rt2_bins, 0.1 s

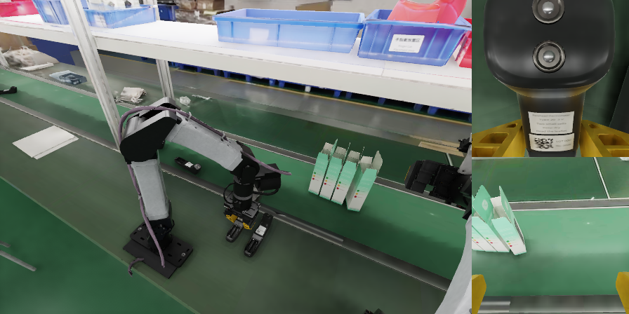R 274 -321 307, 84 2 -55, 1 -100 -2, 94. L 170 99 33, -2 3 -100, -1 -100 -3, 35. Camera -233 -110 636, 69 39 -61, 49 -87 0

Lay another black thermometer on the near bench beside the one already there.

0 128 128 128 128 128 128 0 127 128 126 128 129 128 191
